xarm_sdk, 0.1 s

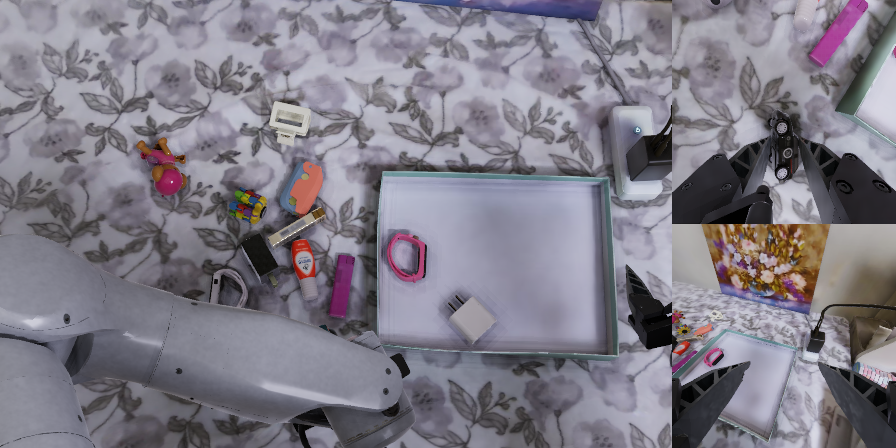R 360 -299 205, 80 22 -56, 28 -96 2, 78. L 237 31 17, 12 6 -99, 49 -87 0, 30. Camera 97 40 1091, 32 1 -95, 3 -100 0
right.set_servo_cartesian([360.3, -299.1, 205.4, 177.6, -55.6, 18.4])
right.set_gripper_position(850)
left.set_servo_cartesian([236.8, 31.1, 17.4, 179.7, -7.7, 29.5])
left.set_gripper_position(326)

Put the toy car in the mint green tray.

left.set_servo_cartesian([237.2, 30.5, 46.4, 179.7, -7.6, 29.4])
left.set_gripper_position(0)
